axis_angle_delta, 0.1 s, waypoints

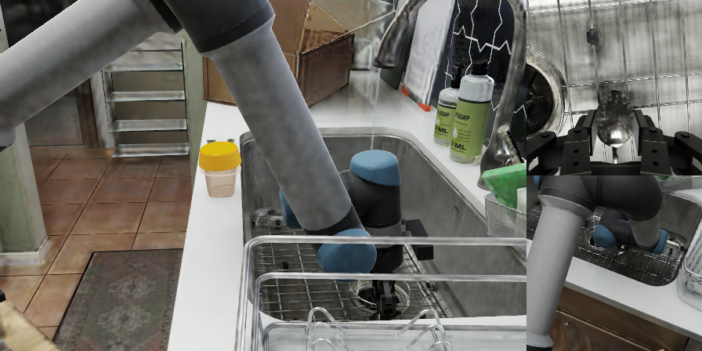R 596 -327 53, 9 -11 -99, -77 -64 0, 30. Camera -108 -659 648, 68 61 -40, 66 -75 0

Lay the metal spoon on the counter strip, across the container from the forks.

position: 0.4 -0.4 0.6; rotation: -0.64 -0.62 0.44 2.4; gripper: 0.0
